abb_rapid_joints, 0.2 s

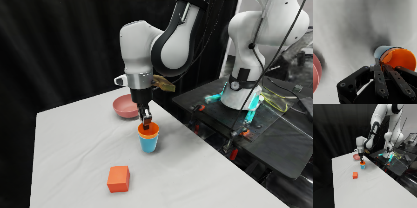R joints -4 15 -5 -139 19 154 -12, 483 -70 88, 3 13 -99, 22 97 13, 5. Camera 649 288 459, -43 -71 -57, -85 53 -3
MoveAbsJ [-3.9,14.9,-5.2,-139.1,19.3,154.4,-12.2], vmax, fine, tool0;
g_MoveTo 5.5;

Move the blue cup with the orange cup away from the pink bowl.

MoveAbsJ [-3.2,13.0,-4.8,-142.2,19.7,155.7,-10.8], vmax, fine, tool0;
g_MoveTo 0.1;
